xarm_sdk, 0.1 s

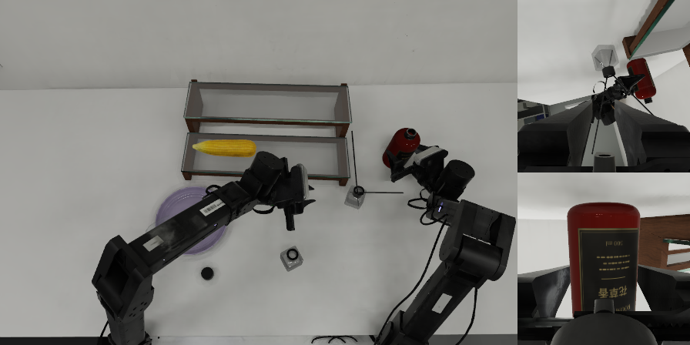R 509 -399 66, 89 41 -19, -42 91 0, 69. L 334 -121 138, 20 -80 -57, 97 7 25, 24. Camera -10 -7 906, 47 1 -88, -1 -100 -2
right.set_servo_cartesian([509.0, -398.9, 65.9, -179.2, 79.0, -154.4])
right.set_gripper_position(669)
left.set_servo_cartesian([334.4, -121.2, 138.4, 155.9, 51.7, 74.6])
left.set_gripper_position(231)

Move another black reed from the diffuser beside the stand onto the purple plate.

right.set_servo_cartesian([509.1, -399.0, 65.8, -179.4, 79.0, -154.7])
right.set_gripper_position(273)
left.set_servo_cartesian([331.1, -179.7, 155.2, 136.8, 59.5, 52.2])
